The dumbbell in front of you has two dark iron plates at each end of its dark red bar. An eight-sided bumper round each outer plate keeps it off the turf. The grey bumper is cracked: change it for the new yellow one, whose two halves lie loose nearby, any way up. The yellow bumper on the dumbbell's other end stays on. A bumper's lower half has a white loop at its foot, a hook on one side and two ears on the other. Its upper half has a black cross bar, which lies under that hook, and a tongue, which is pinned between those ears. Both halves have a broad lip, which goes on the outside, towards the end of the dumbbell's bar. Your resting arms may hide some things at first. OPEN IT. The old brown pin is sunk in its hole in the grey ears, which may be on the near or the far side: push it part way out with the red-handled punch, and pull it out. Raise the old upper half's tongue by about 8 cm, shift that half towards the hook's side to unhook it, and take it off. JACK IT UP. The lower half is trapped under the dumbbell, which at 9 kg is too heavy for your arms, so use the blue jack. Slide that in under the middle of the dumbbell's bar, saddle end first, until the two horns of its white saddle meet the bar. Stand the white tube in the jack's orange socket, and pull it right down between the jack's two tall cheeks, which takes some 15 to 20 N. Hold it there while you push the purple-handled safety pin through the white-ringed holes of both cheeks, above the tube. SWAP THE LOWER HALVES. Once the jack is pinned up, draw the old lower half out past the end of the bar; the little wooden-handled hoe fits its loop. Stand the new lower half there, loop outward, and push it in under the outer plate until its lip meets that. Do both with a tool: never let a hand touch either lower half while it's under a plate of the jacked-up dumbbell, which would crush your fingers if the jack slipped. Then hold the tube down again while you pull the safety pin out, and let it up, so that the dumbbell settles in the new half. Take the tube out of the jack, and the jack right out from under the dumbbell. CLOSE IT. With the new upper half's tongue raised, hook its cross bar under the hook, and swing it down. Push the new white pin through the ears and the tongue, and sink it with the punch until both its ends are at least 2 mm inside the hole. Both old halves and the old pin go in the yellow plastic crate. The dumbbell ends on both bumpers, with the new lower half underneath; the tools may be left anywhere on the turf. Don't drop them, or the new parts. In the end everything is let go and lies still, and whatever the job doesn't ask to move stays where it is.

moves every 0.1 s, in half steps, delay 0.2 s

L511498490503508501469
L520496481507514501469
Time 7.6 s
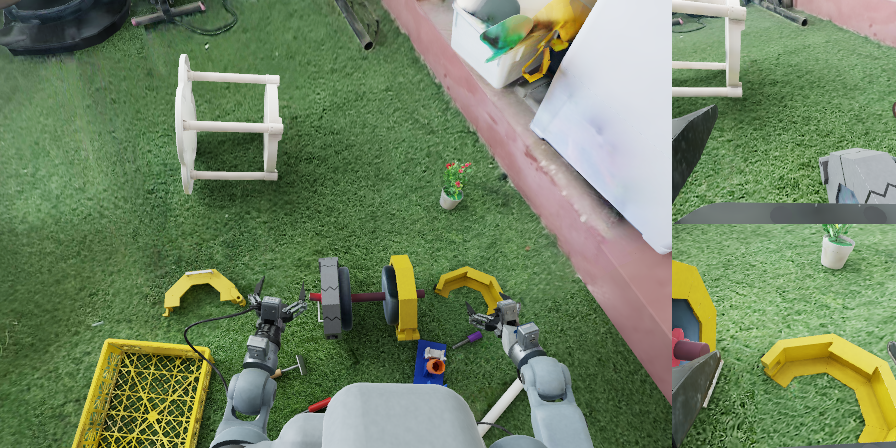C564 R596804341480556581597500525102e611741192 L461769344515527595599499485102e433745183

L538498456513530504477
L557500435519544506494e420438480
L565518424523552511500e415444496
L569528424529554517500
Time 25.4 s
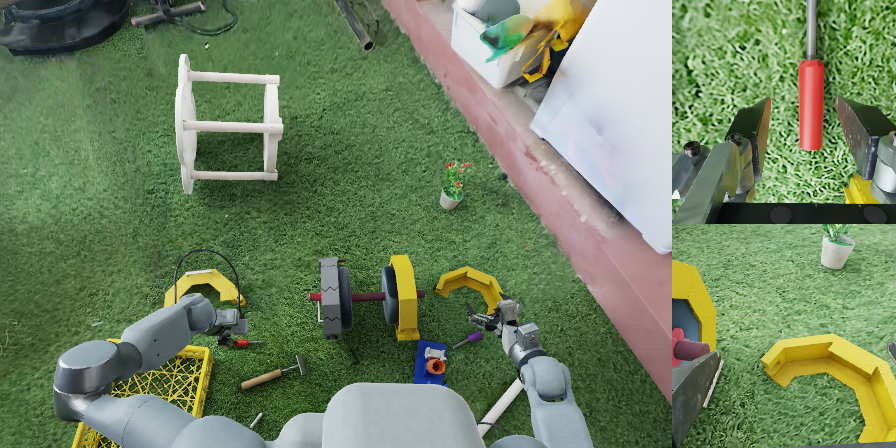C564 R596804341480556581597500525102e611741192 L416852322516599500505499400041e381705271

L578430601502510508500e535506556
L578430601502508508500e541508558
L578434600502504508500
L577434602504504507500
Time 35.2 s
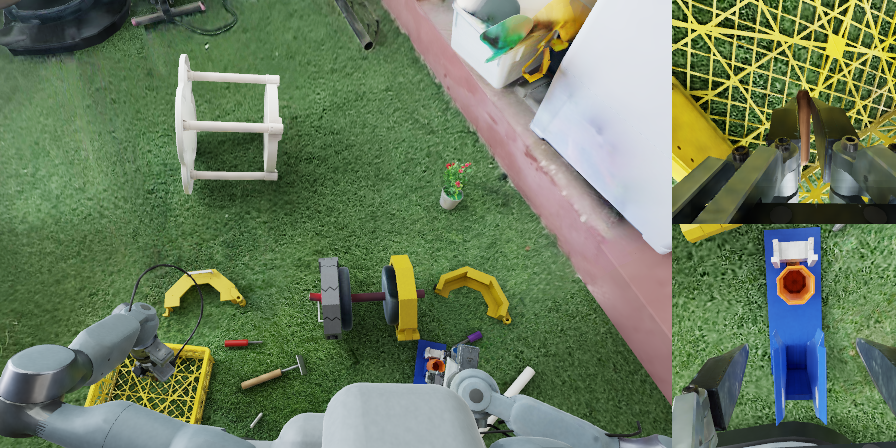C564 R563806282503598518598500480070e642718230 L364833286485594470449467421009e376682266

R499554485 L474588453501502502492
R503550496 L479572468501504502492
R504548503 L486552485
R501550502 L493542495
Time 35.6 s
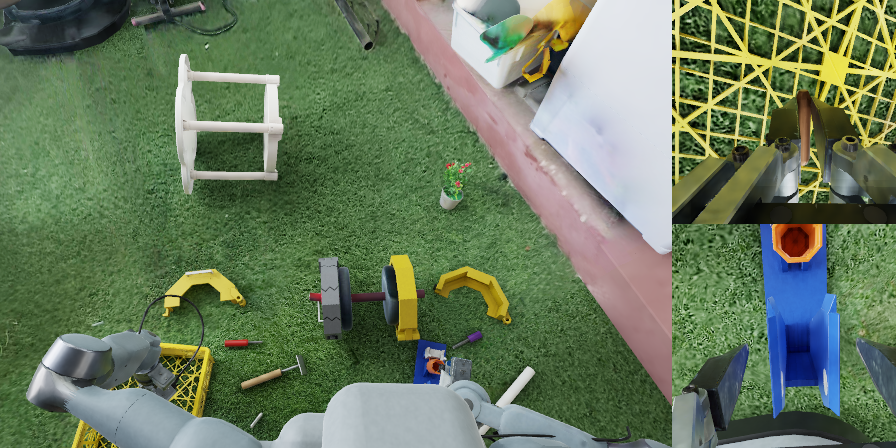C564 R562817277503599515598501480070e640722228 L359852275484594470448466422009e380694274

R503548501 L497528504
R503546501 L498520501
R503536501 L499510503502500499518
R502526499 L500504504502500499518
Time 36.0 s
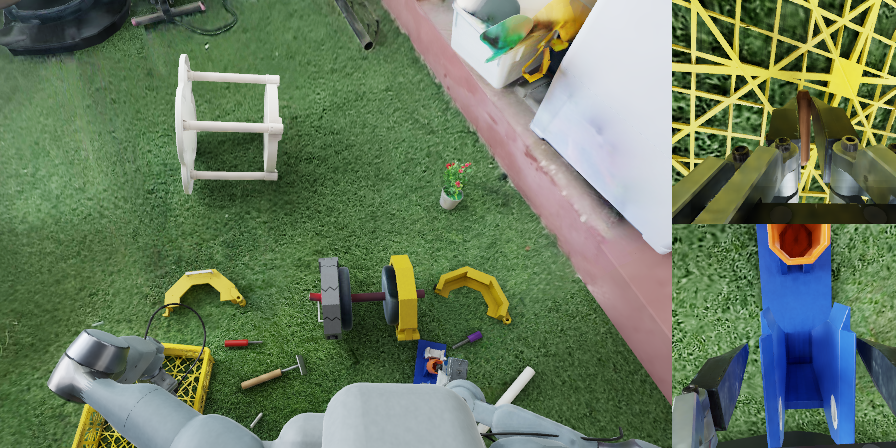C564 R562825278502599515598501480070e639725228 L358859273483594470447466422009e383701277

R500512500499500498460 L500502504500500500515
R499504498499500498460
R497500499500500500460
R500500500500500500460
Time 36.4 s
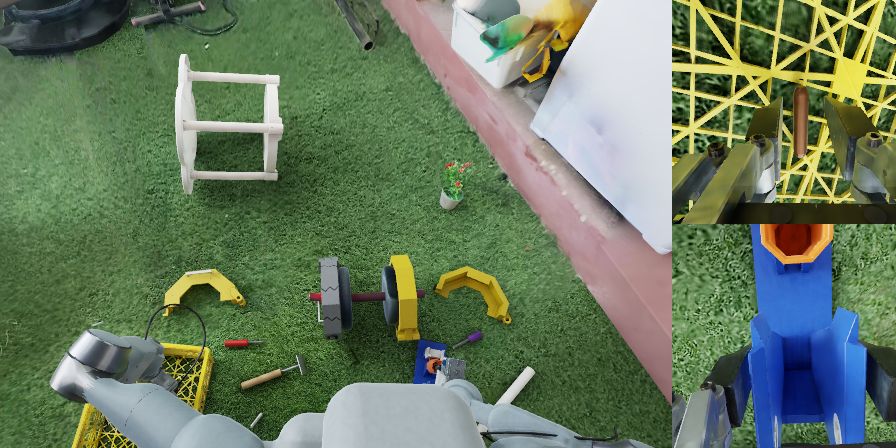C564 R562830278503599514598500479054e637727228 L357860273483594471447466422026e384702278

R500500500500500500460
R500500500500500500460
hold
hold
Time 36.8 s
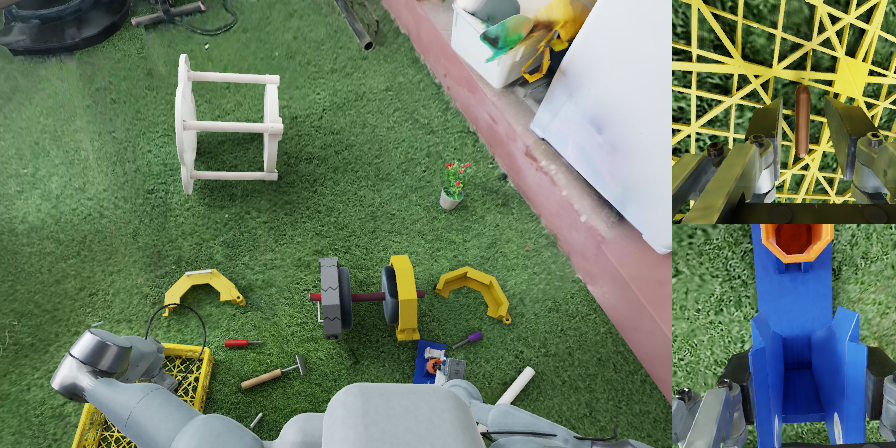C564 R562830278503599514598500479048e637727228 L358861274483594471447466422026e384702278

L502486504
L505472509
L517442516497502499540
L529420517493502499540
L551402526489504496540
L565392527487508496529
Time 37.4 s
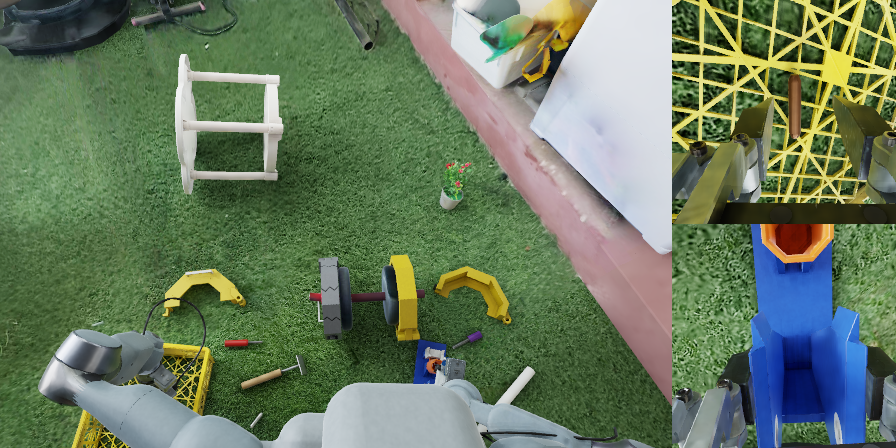C564 R562830278503599514598500479048e637727228 L359852275482593468447464423046e381695275

L579394536489512492518e476450454
L585398540491514491508e482464455
L594408549493514490500
L600414555495516489500
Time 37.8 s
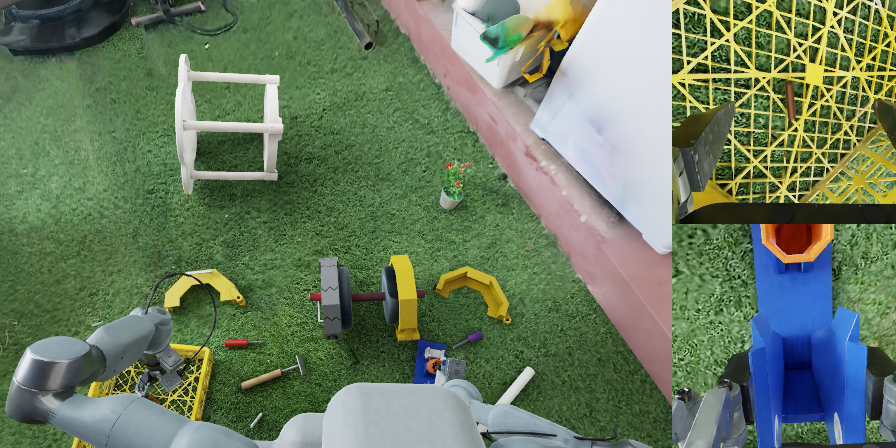C564 R562830278503599514598500479048e637727228 L370831280481590460442457431084e377684269

L601424558498518487500
L606432563500518487500
L607442565503520487500
L608450566504520487500e518490540
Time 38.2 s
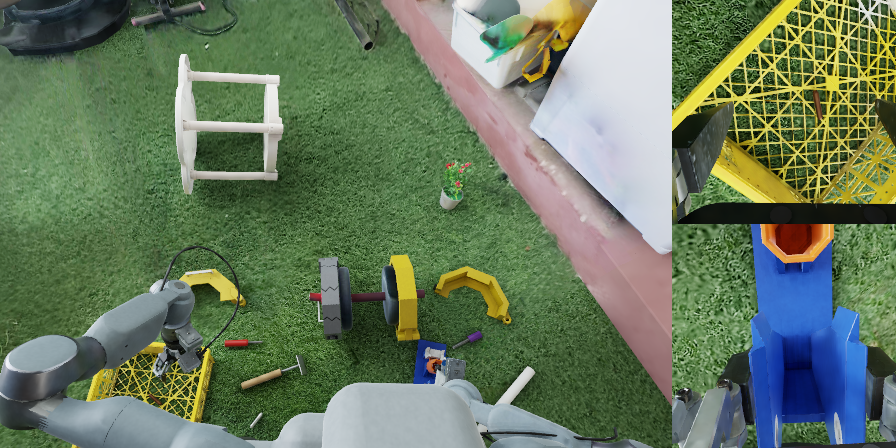C564 R562830278503599514598500479048e637727228 L389814290483589457432458440085e377679269

L610458566504520487500
L611464569507522487500
L613472568509524487500
L611476569509524487500
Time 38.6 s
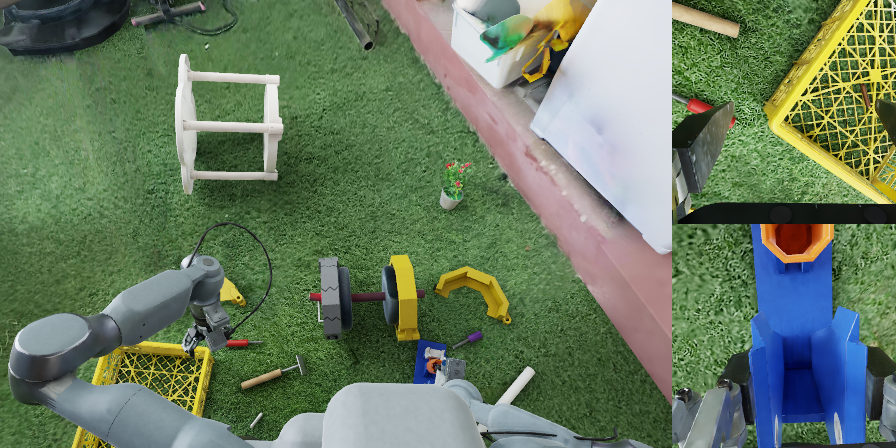C564 R562830278503599514598500479048e637727228 L411804303485591462421466449085e381676278

L611484569511522486500
L613488568513522487500
L610494567513522487500
L611496569513524487500
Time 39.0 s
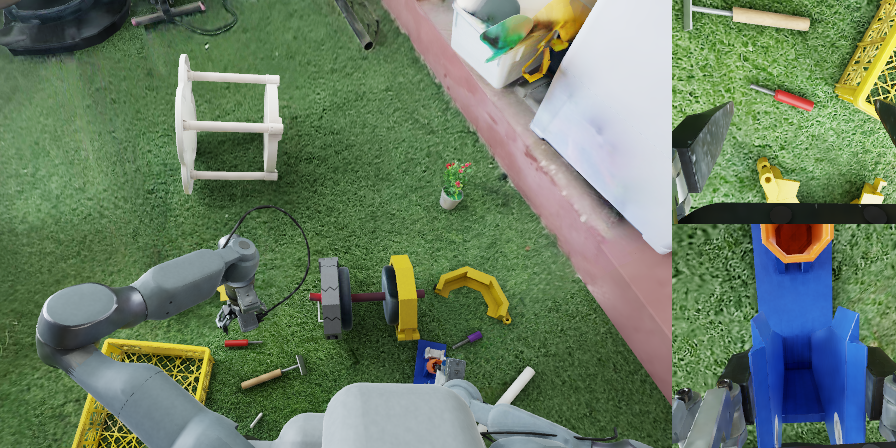C564 R562830278503599514598500479048e637727228 L434800318489595471411478461085e390674290

L609500568514522488500
L613502568517522489500
L611504565519522488500
L611502560519520488500e546526537
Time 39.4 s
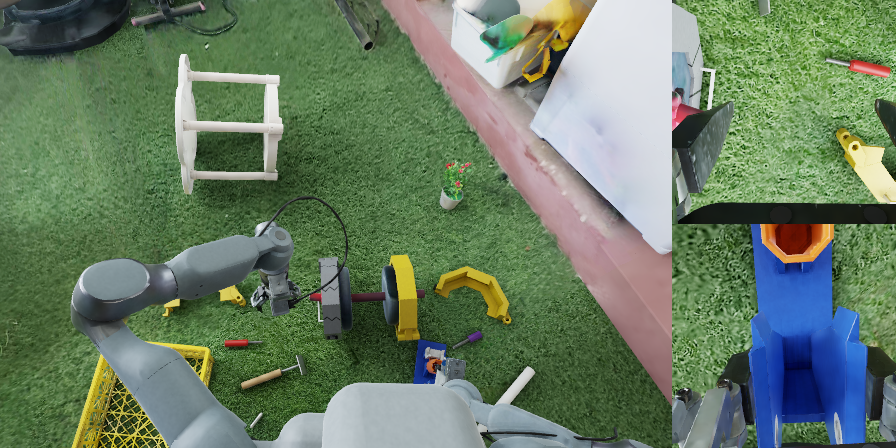C564 R562830278503599514598500479048e637727228 L457799331494598482404489475085e400674302

L593500547516516492500e538528530
L582498533512514494500
L555496519509508495500
L535494511505504497500
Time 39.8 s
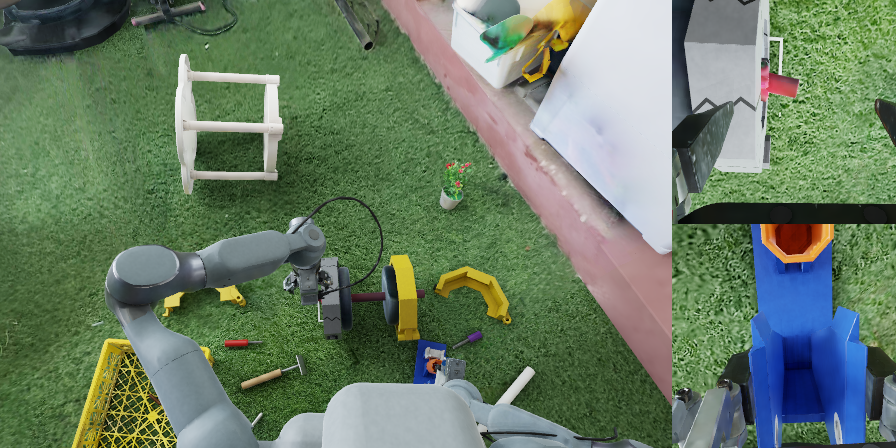C564 R562830278503599514598500479048e637727228 L476799342499600494401498486085e409678309

L514498506
L506500504
hold
hold
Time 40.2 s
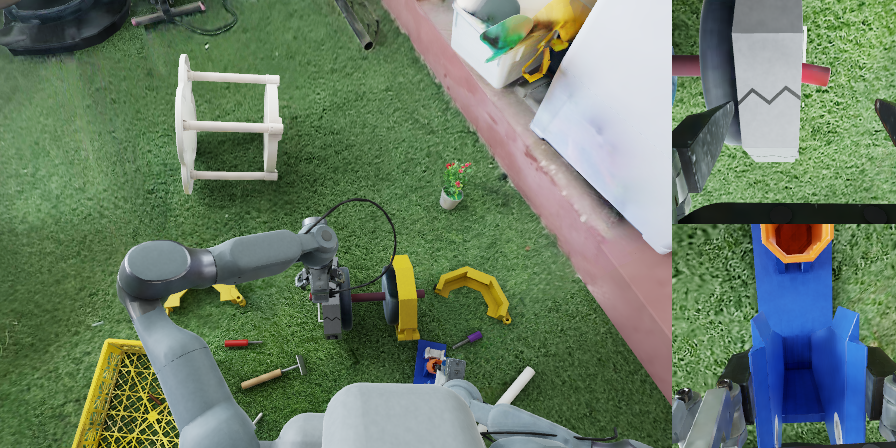C564 R562830278503599514598500479048e637727228 L484798344500600498400500491085e413678312

hold
L507506514500502500491
L516512528502502499491
L527526545501504497493
L529536553501504497500
L517544538
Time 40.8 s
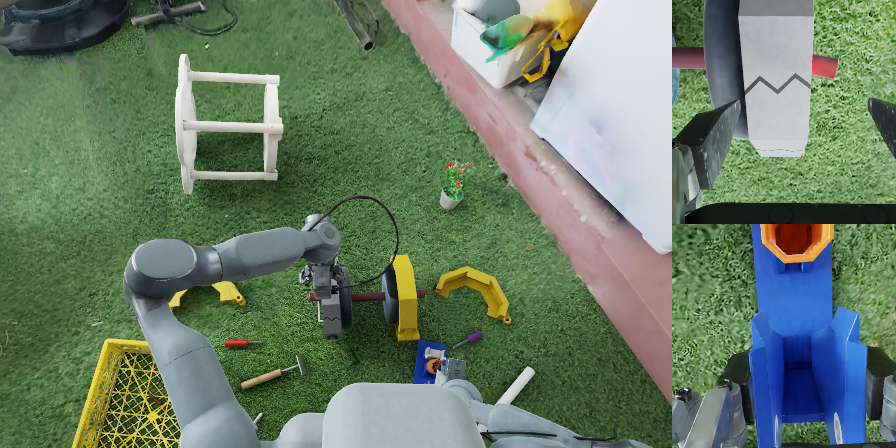C564 R562830278503599514598500479048e637727228 L487800348501600498400501492077e416680313

L506548517
L499538503
L497528499
L498512501500502500460
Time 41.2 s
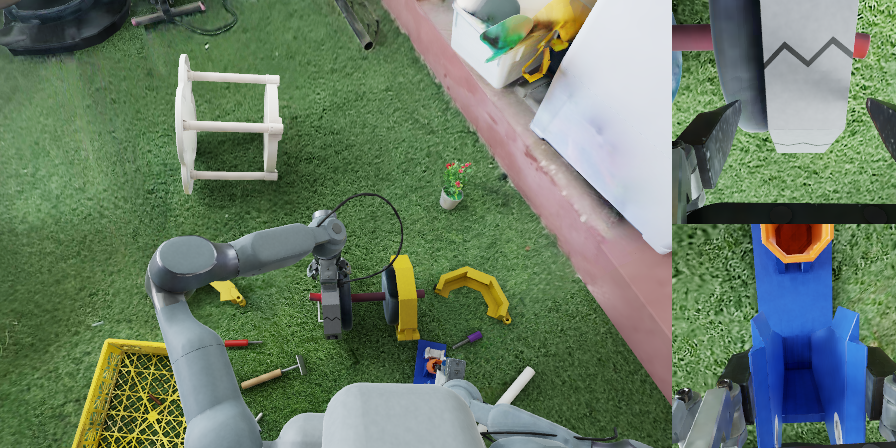C564 R562830278503599514598500479048e637727228 L490809354502600499400502494076e422685316

L499504498500502500460e496510497
L498500501500500500460e496508497
L499500498500498500460
L499500498500500500460
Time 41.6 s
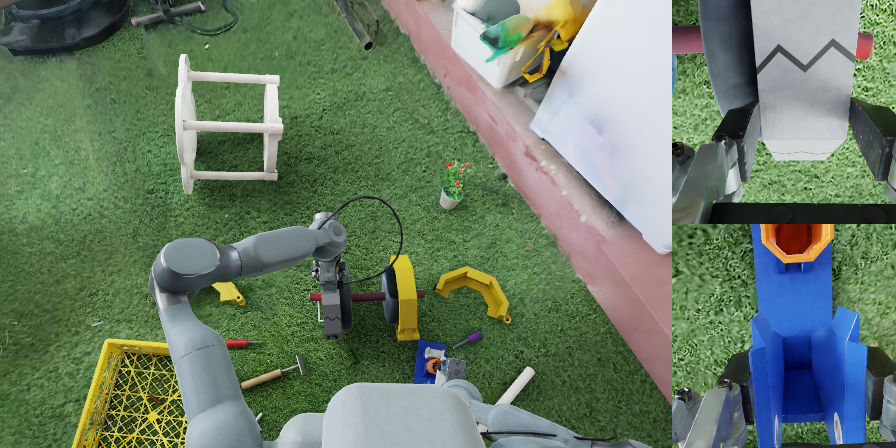C564 R562830278503599514598500479048e637727228 L490811354502600499400502494050e423687317

L499500498500500500460
R497486499 L498492492507500501490
R495472498498498501490 L499484485514500502490
R461454493490488507490 L502472477519502502490
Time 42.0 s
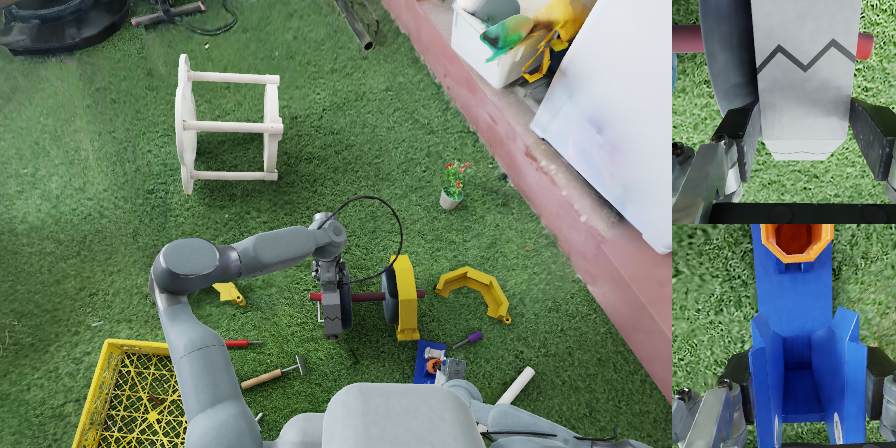C564 R563829278504599514598499479048e637727228 L490811354502600500400502494051e422687316

R433444491486480512490 L502468472522502500490
R401450503489478514490 L501466470523502502490
R388460510493480513490 L502468465523502502490
R393478514497484508490 L505470466522502500490
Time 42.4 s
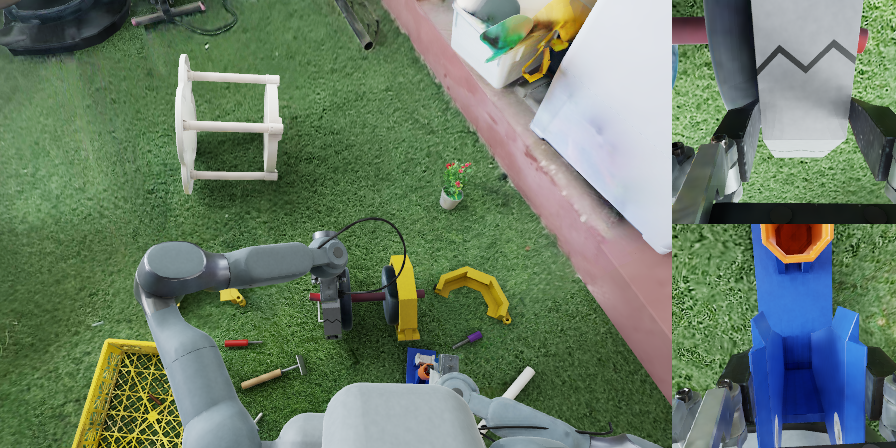C564 R557823274500600506599501487048e636728230 L490807352501599513400502493051e417685314

R404492518500486504490e442558567 L502472465521502501490
R420508527504488500490e446544575 L504482464512502501490
R427516537508490498490 L504492464
R444530549512492494490 L501478479
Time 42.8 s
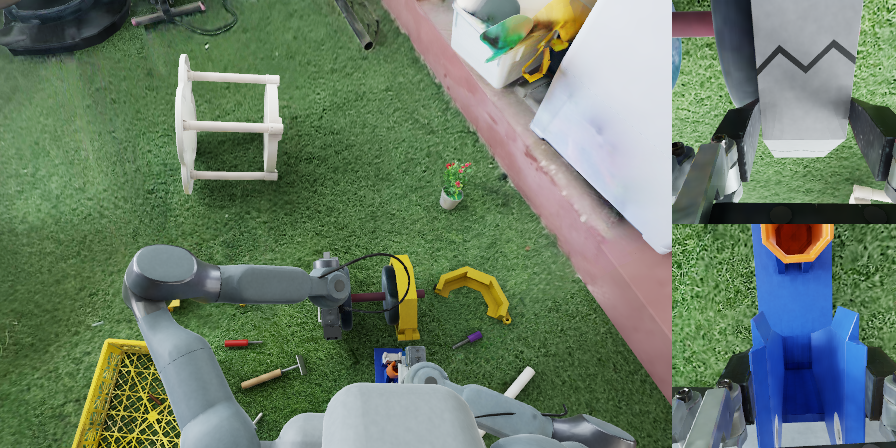C564 R534819277494600502600506500048e623744241 L490801345500595530400502494051e414683312

R454540555515494490490e445526568 L499460489
R474538567512496489490e458510573 L491446496e469482480
R484530575510496493490 L481442494501500497490e456482471
R493520580507498496490 L454466481500498496490
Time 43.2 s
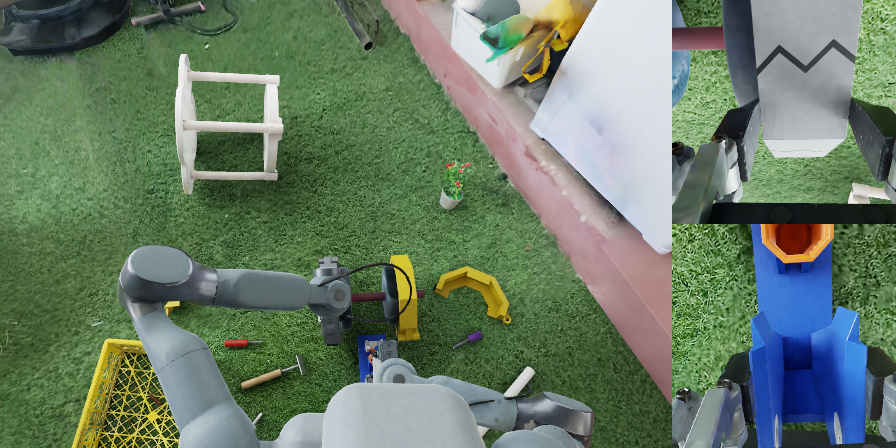C564 R523825286498599510600501505048e612751253 L490797341500595530400501494051e411681310

R494512577 L435486473501498493490
R493504580e490478568 L402502453498498492490
R495500583e492470576 L388502443497498490490
R498500584 L381502437496496493490
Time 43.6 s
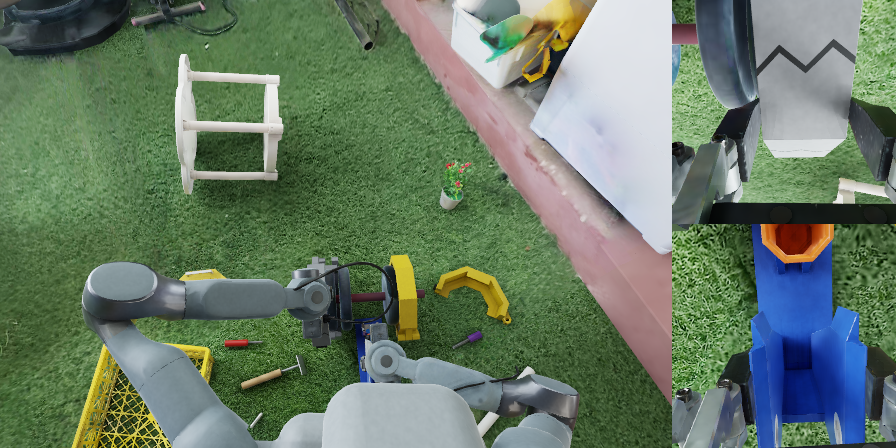C564 R521829300501599513600498507048e607751262 L479792337503595531400505493051e398679299

R497500578 L384502435496496493490e405512331
R493500562e490474555 L389500435495496494490e423520317
R498502553e495466556 L389502431493494495490
R502502539 L391498436495494494490
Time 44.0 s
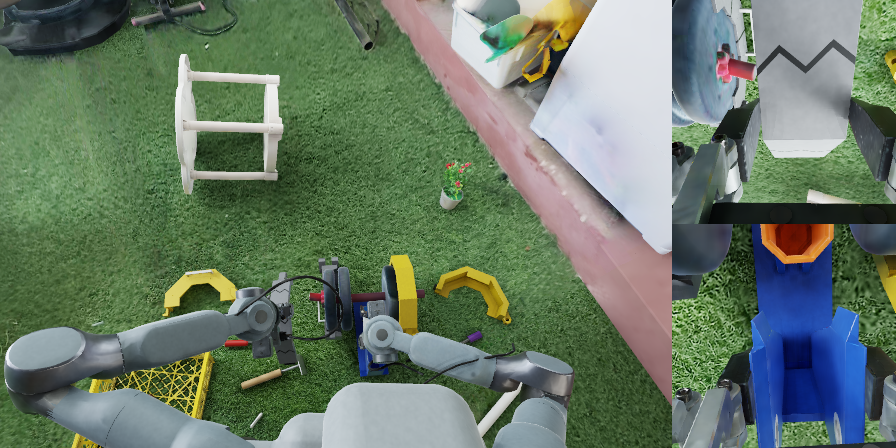C564 R520830314501599513600499507048e605747273 L454793325507596528401510491051e378679268

R503504528 L390500434494494496490
R502502513499500498530 L398500440495494498490
R503502505499500498530e502474530 L402500444495494498490
R502502504500502500526e506468535 L415498456496494500490
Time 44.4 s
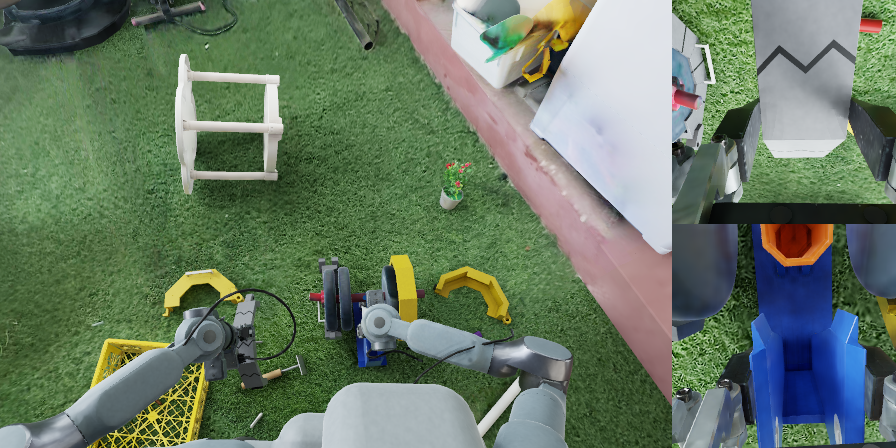C564 R520830320501599514600498507049e604742280 L431794311509597523401512488051e371683232

R505500506502500499509 L426500459496496502490e515472436
R507502501 L436500463496498502490e512458458
L434502457495496503490
Re504478521 L434502459495496503490
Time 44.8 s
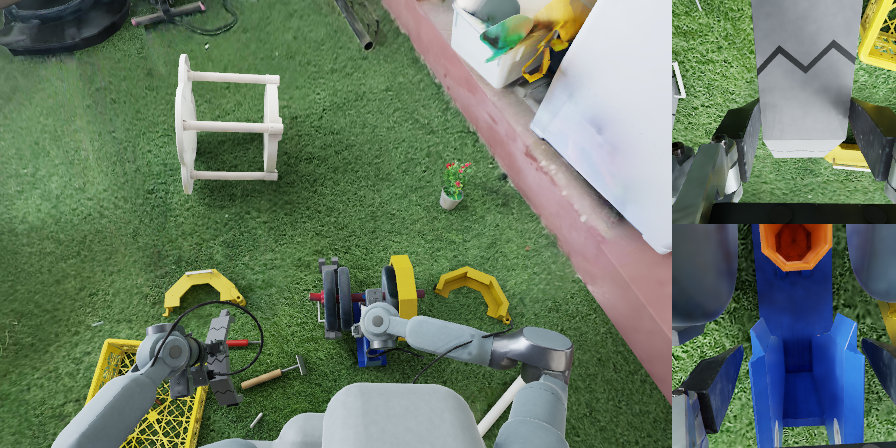C564 R519830321501599514600498507076e604739284 L414794301508598520402511485051e375682212

Re504474525 L438502462495496503490e511460477
R504498504 L435502461495496503490e508446489
L427504454493498504490
L418508445491496505490
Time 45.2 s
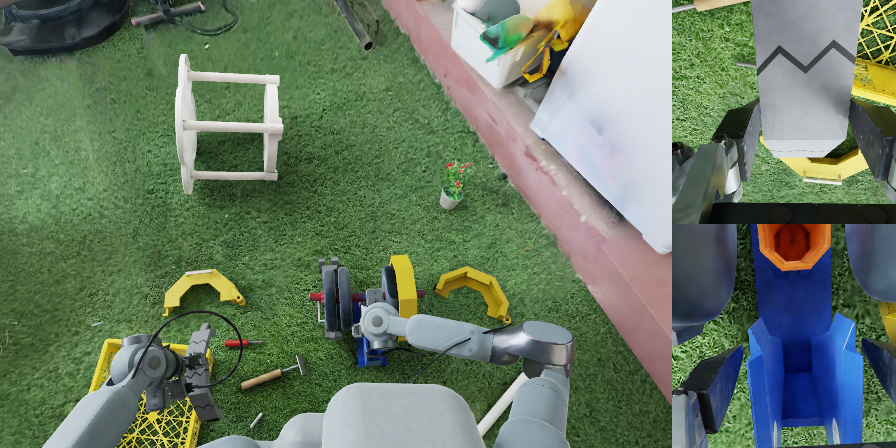C564 R520830321501599514600498507076e605736287 L402795293507598516402509483051e377675205

Re502482517 L416508446491496505490e509450495
Re502478521 L411514444492498506490e505442513
R503498505 L405518441491500509490
L417522448492500506490
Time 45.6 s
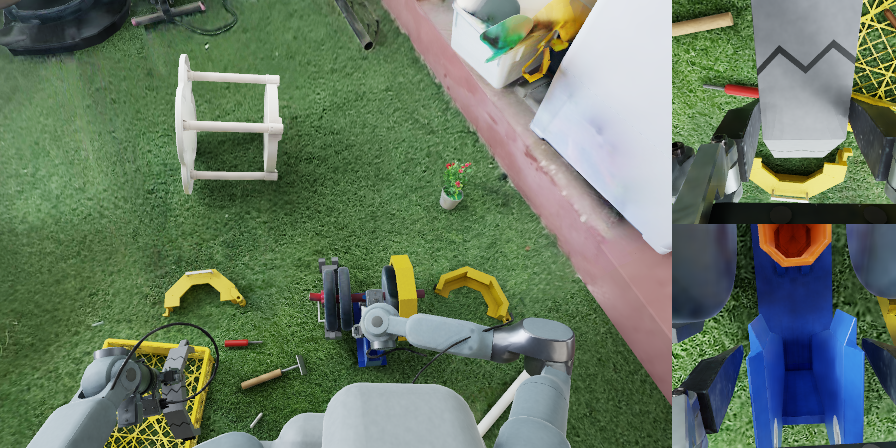C564 R520830320501599513600498506076e605735288 L389797284505599511402507481051e379668203

L434526464494500505490e494470537
Re500484513 L463544481e483478560
Re500480518 L484560490
L493588495
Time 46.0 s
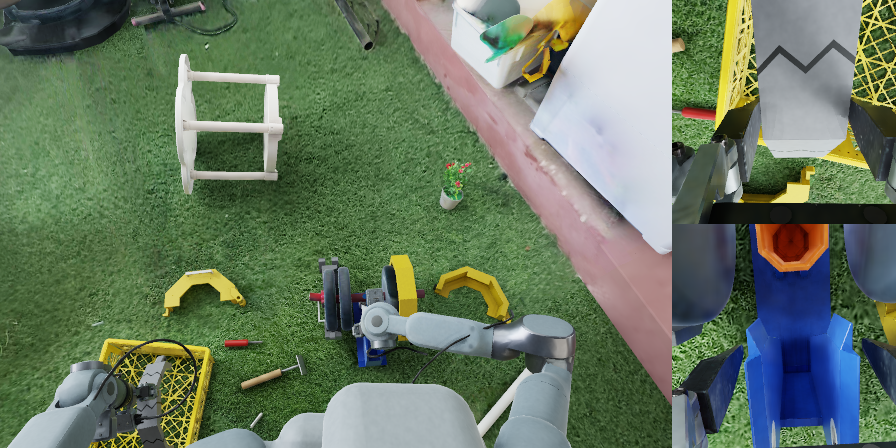C564 R520830321501599514600498507076e605733290 L373801274500600507402502482051e379661207

L490610494
L491604491e476550586
L488592490e483546578
Re497484515 L488566490
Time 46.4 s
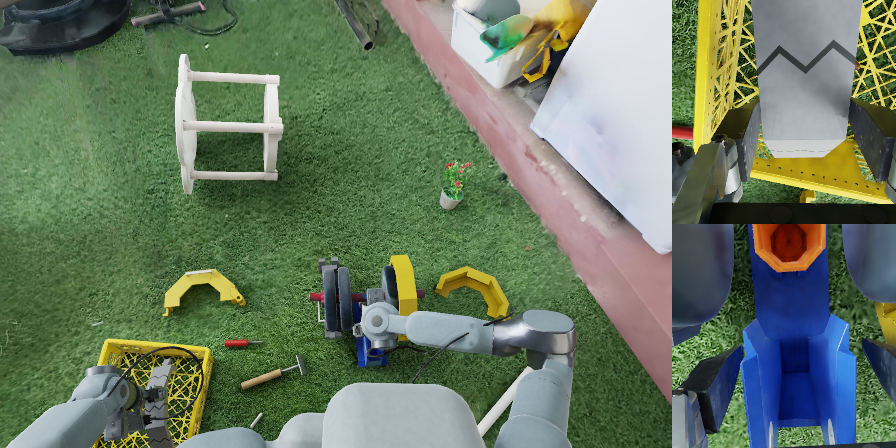C564 R520830321501599514600498506076e605730292 L372821274500600506402501483051e373667222

Re498480519 L492548493
L493530495
L496520497
L497508499500500500518
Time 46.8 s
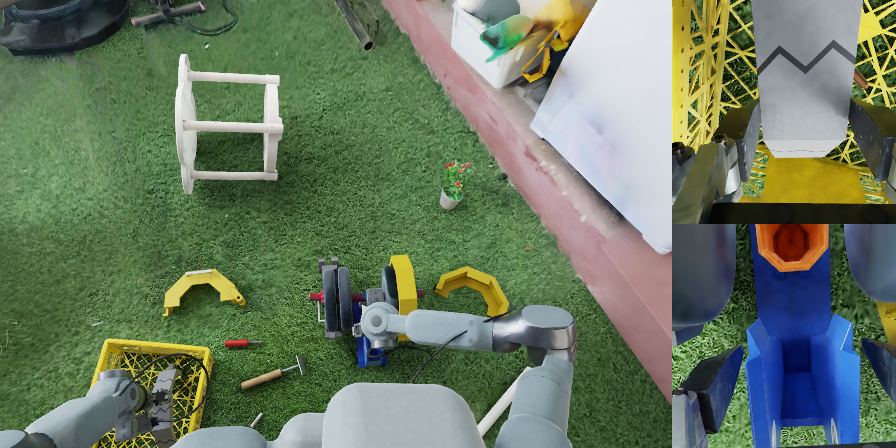C564 R520830321501599514600498506076e605728294 L370833273500600506402501482051e371675233

L499502498500500500518
Re498488510 L499498498500500500516
Re498488510 L499500498500500500505
hold
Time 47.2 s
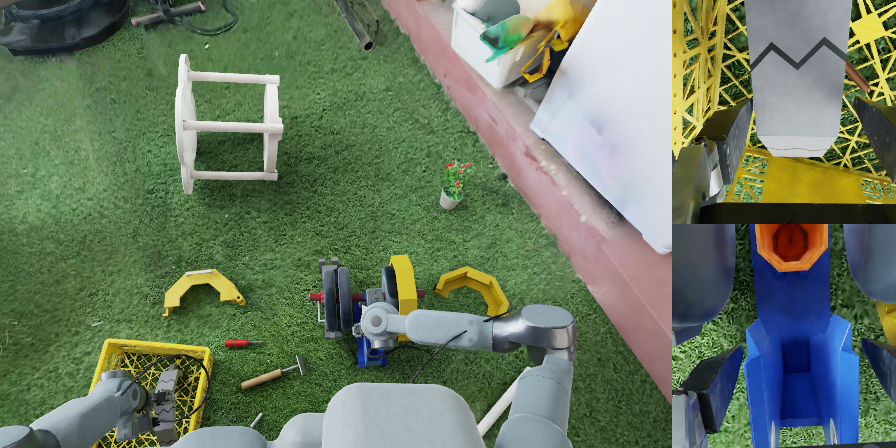C564 R520830321501599514600498506076e604728294 L370835273500600506402501483065e371676234

hold
hold
R501486497 L498484496
R500472496 L500468496
R501442493 L510452515503498501500
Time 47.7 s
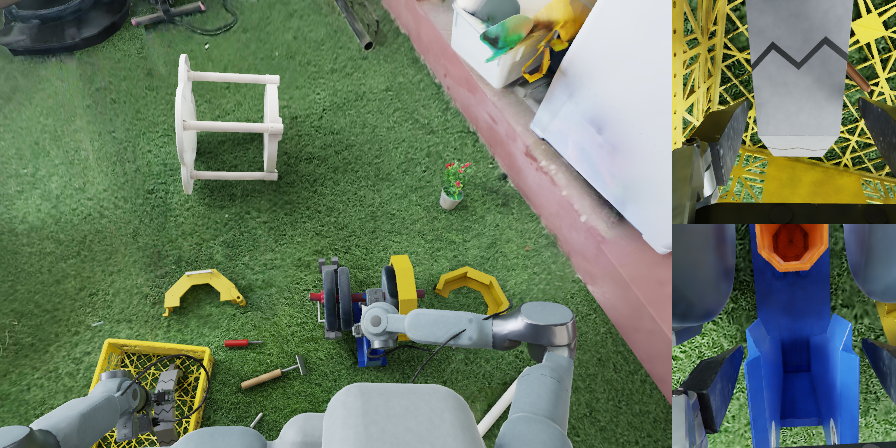C564 R520830321501599514600498507076e604726296 L370835273500600505402501483067e371675234

R501420493 L523446533505494502500
R507422487504498503500 L545450567513488504500
R515436481505494506500e539450502 L560458591517484507500
R544460459509488509493e574446474 L577466611520482508500
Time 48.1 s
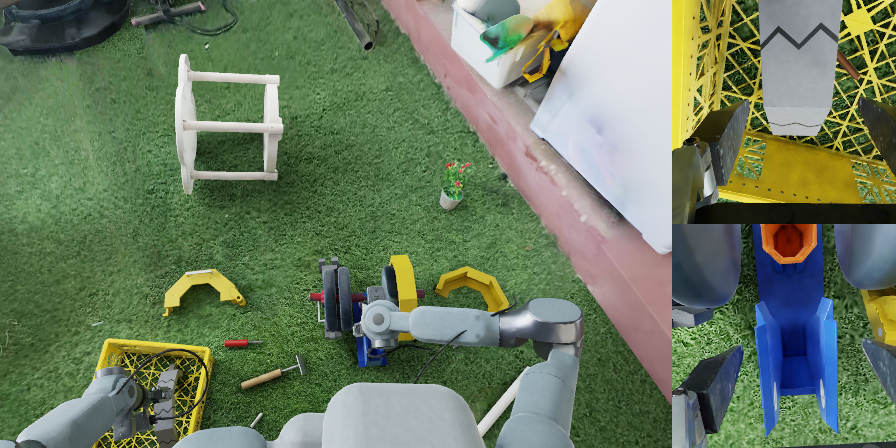C564 R520818319501599514600498506076e608722296 L371826276497600507402498478067e372671229

R566472449515482512493 L581470620522480509500
R584482426517480512495 L589482623522480509500
R584480417520478512500 L587492622522480509500
R580484415516476510500 L586508620522480509500
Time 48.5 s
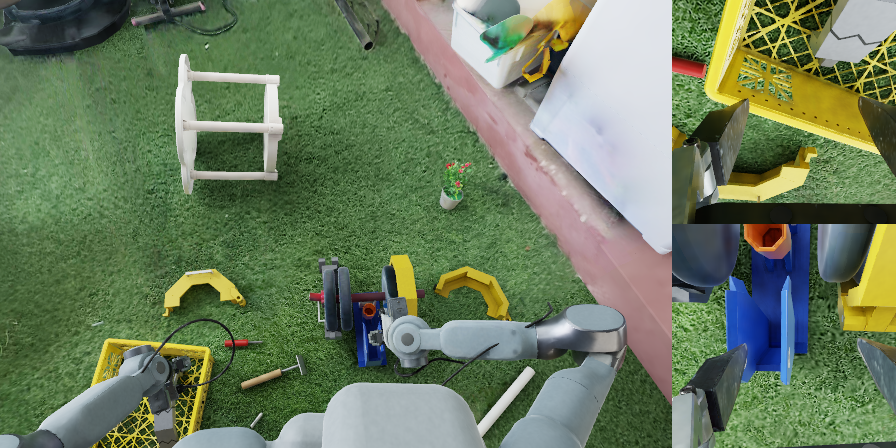C564 R530810313493597524599504515071e623712288 L382820297486597519407494463067e372675232

R576486419515476503500 L580516618522480511500
R568488432515476499500 L575530612519480511500
R566490431513476498500e552442377 L568538611519480511500e537610595
R565492438512474496500e540438379 L552540593516482510500e542602573
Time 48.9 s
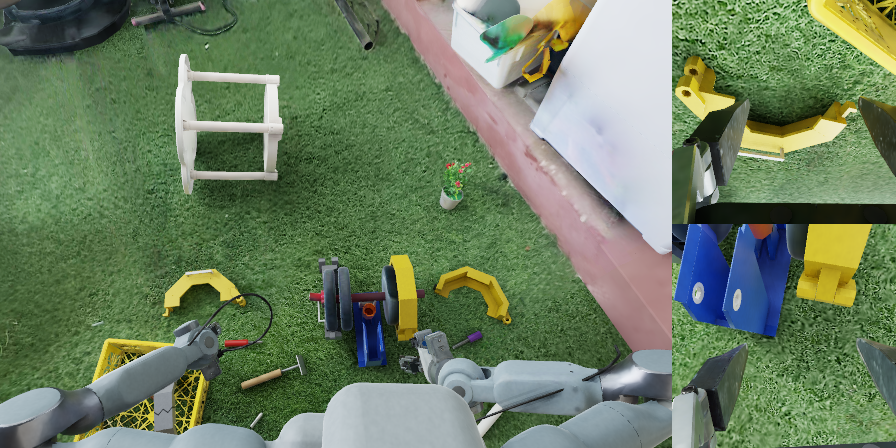C564 R546806300482591536594505533070e642701264 L398822321474591531415493448067e373691250

R566496440510472493500 L542542570514484506500
R566498444508468489500 L521530545507490505500
R566500444505466488500 L513518529504494503500
R568500448504464487500 L501506515
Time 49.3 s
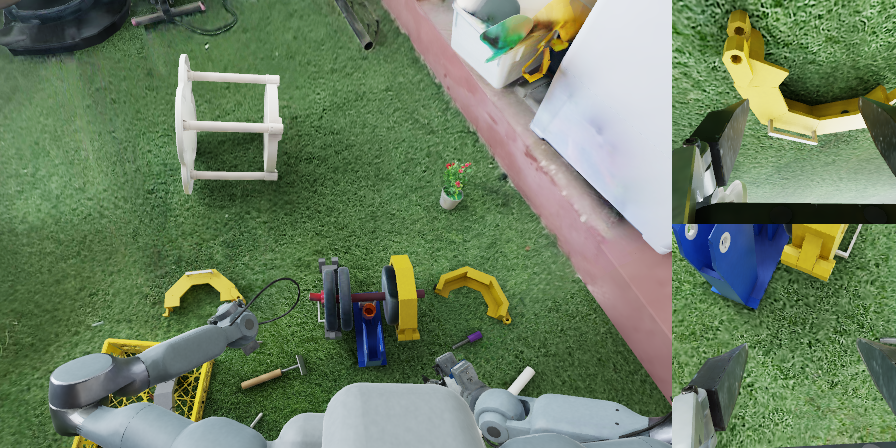C564 R559804290477588541585497553070e650688241 L409830338465586537422495438067e380708266

R571504450503462483500 L503502505
R574508447498456479500
R575508449496450475500
R577512452491448473500
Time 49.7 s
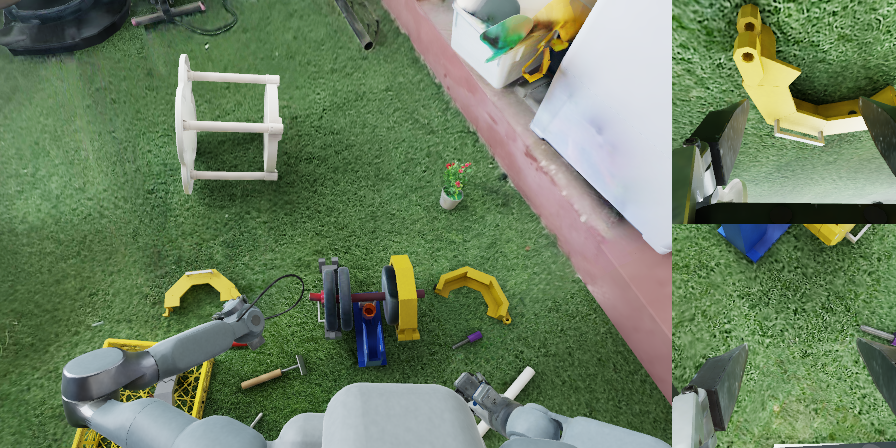C564 R571804279474589537564488576070e650675223 L410832341463585538423495436067e383711268

R575516453487446471500
R570520458486444469500e499484512
R564522458485444470500e505496527
R554530461486444469500
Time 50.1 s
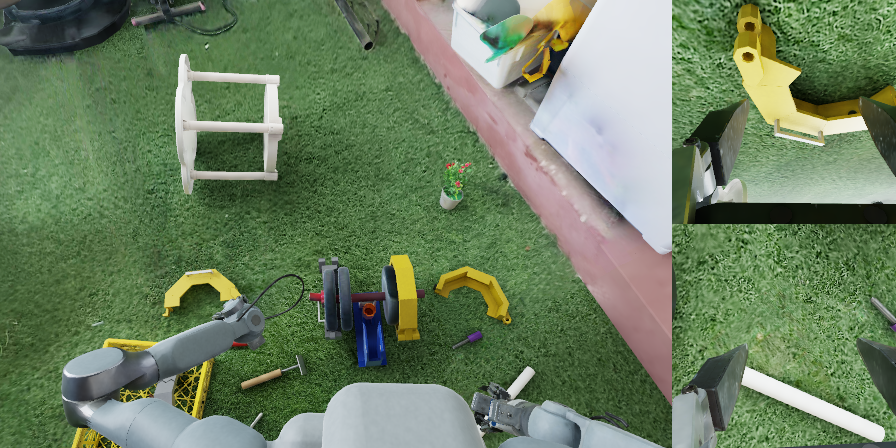C564 R585807268480596520525485596070e648668216 L410831341463585538423495436067e383711269

R550534466488444468500
R536536468492448471500
R530538476496454475500
R521538476500460478500
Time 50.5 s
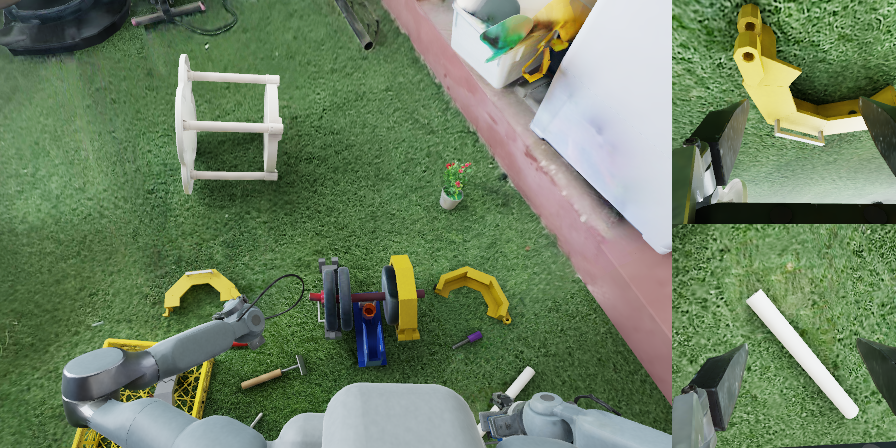C564 R596813261498600507481493598070e650672223 L410831341463585538423495436067e383711269

R520536477503466479500
R511534477505472484500
R508532480508476485500
R505524484506484490500
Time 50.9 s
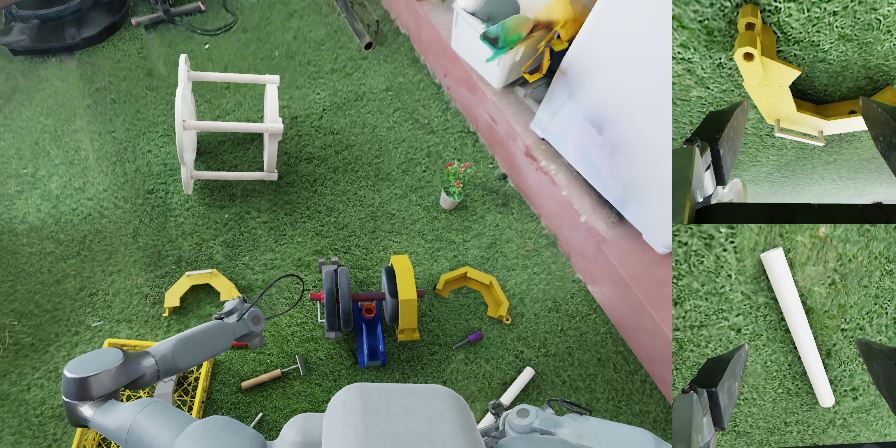C564 R601821258512599510453496588070e651681231 L410831341463585538423495436067e383711269

R502516486502490495500
R504508496503494496500
R502504495
hold
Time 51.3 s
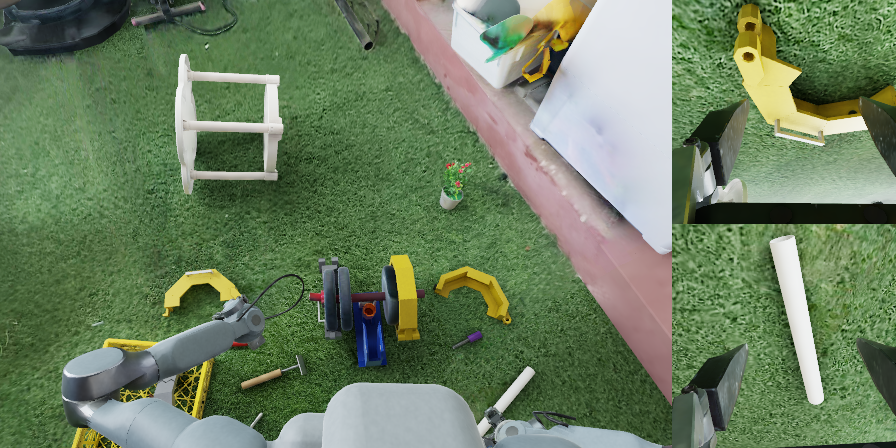C564 R602825256517597516444496583070e650686234 L410831341463585538423495436067e383711269

hold
hold
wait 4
R504512504501494502479 L494508514504496503500
R509526509502488504479 L488514529507492505500
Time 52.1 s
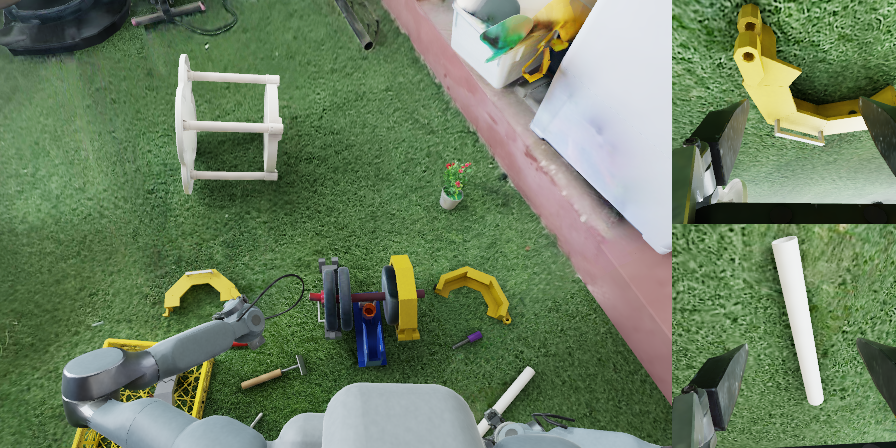C564 R602825255517597517443496582070e650687235 L410831341463585538423495436067e383712269

R520558517504480503486 L474532558512486510500
R525584523504474504500 L459546583518480513500
R535598525501482497500 L452550592519478515500
R541602524497494490500 L448550583516480514500
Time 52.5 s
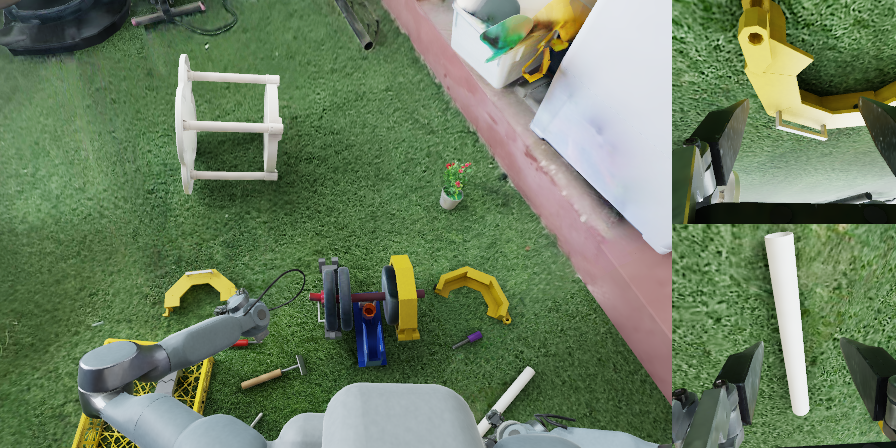C564 R603833259512597521434492575051e650690236 L408836350457580540429497430067e388717273

R527586522495502489500 L452542560510486511500e551556517
R523566520495504489500e483562511 L454538537504492507500e537544502
R517552516496502493500e487548497 L457538522
R512548510 L463536519
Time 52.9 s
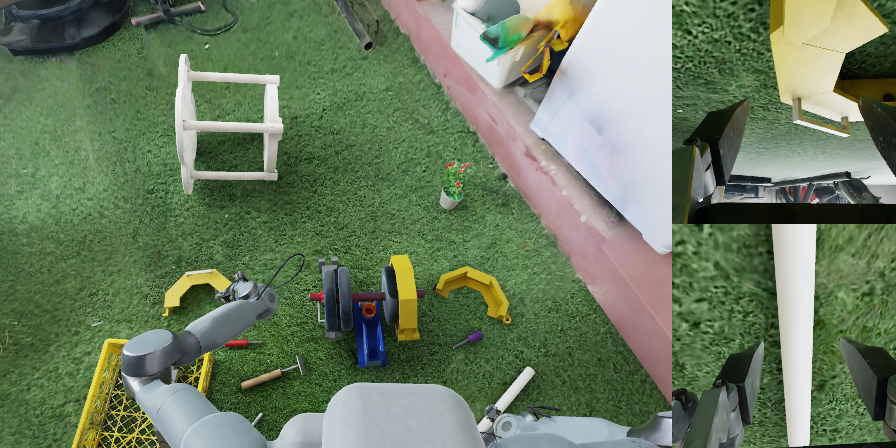C564 R609851263516597519431497572051e647703243 L400845365446573543437499423067e400729280

R511546508 L464534518
R509544509 L466534517
R508532507 L472526512
R504522504 L479518506
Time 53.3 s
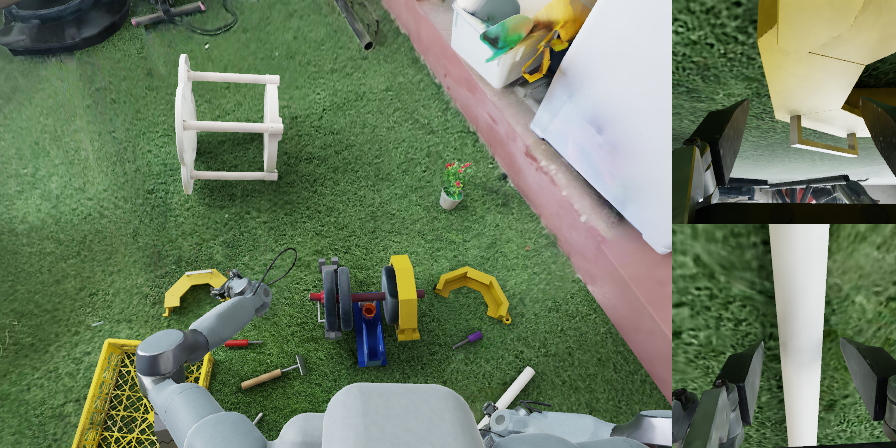C564 R612861265518597518431499573051e645711243 L394853370446572542437499422067e405734281

R499512503500502500460e497510486 L488508504500500500460
R496504502501502502460e500506482 L496502500500500500460
R500500500500500500500 L500500500
R500500500500500500512 L500500500500500500510
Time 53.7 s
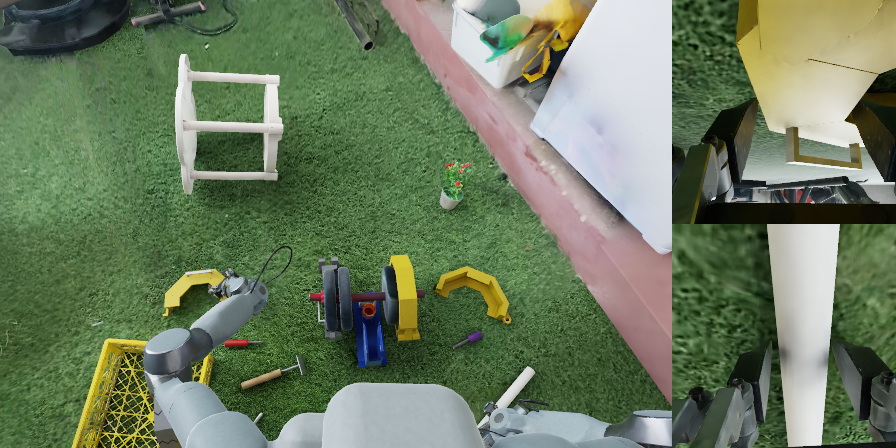C564 R613864266519596519432499573034e644714243 L391855371445572542438498422052e407736282

R500500500500500500512 L500500500500500500509
R498500501500500500510 L500500500500500500508
hold
hold
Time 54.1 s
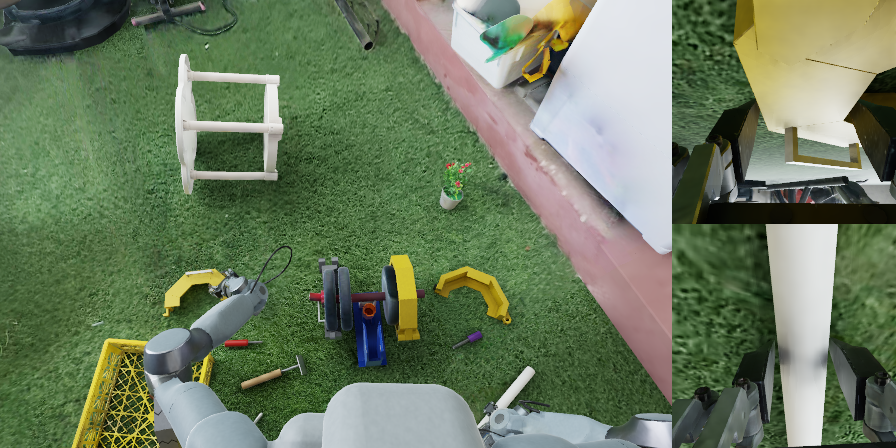C564 R613864266519596519431499573037e644714242 L391855371445572542438498422055e407736282

hold
R498496501 L500500500500500500460
R498494501 L500500500500500500460
R498494501500500500461 L500500500500500500460
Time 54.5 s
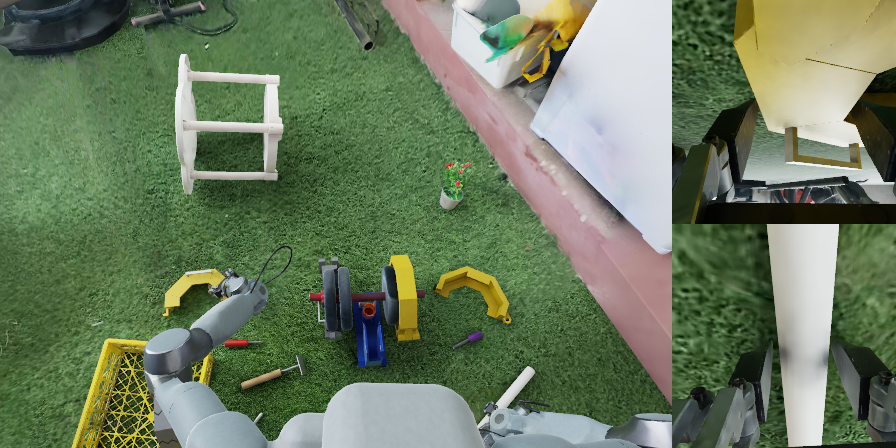C564 R613864266519596519431499573039e644714242 L391855371445572542438498422052e407736282

R501496502500500500461 L500500500500500500460
R502498504500500500472 L500500500500500500460
R502498504500500500472
R500500504501500502472
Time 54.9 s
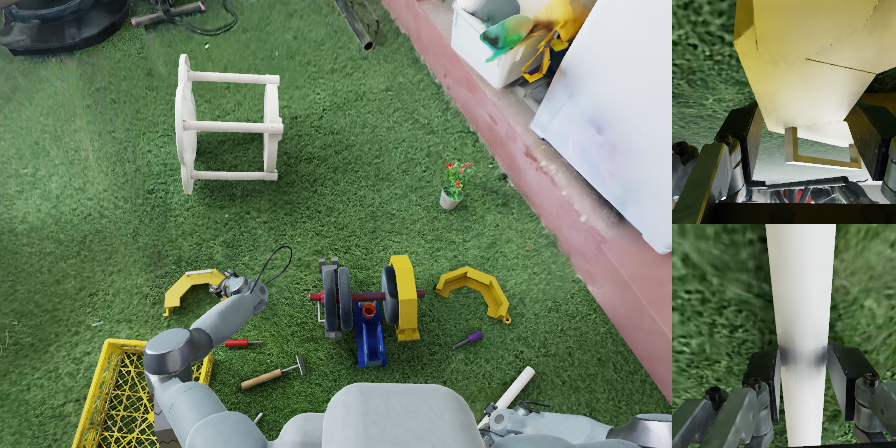C564 R613863265519596519431499573028e644713242 L391855371445572542438498422048e407736282

hold
hold
hold
hold
R501484502 L500484500
